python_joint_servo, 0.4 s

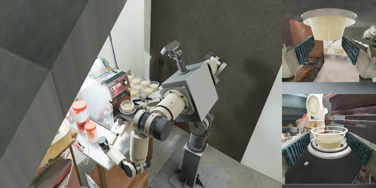R joints 143 -104 9 81 -53 -35 -106, 345 121 205, 64 76 -3, 76 -64 0, 67. L joints -115 -78 103 -93 -114 64 99, 378 168 126, 23 -95 18, -97 -24 -1, 53. Camera -393 1072 1117, 48 -67 -56, -81 -58 0
right.servo_j([2.501, -1.817, 0.159, 1.405, -0.926, -0.606, -1.858])
right.gripper.move(0.067)
left.servo_j([-2.013, -1.368, 1.795, -1.616, -1.988, 1.117, 1.729])
left.gripper.move(0.053)

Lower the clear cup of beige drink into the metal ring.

right.servo_j([2.493, -1.799, 0.150, 1.467, -0.889, -0.640, -1.907])
right.gripper.move(0.000)
left.servo_j([-2.012, -1.365, 1.801, -1.614, -1.977, 1.110, 1.724])
left.gripper.move(0.047)
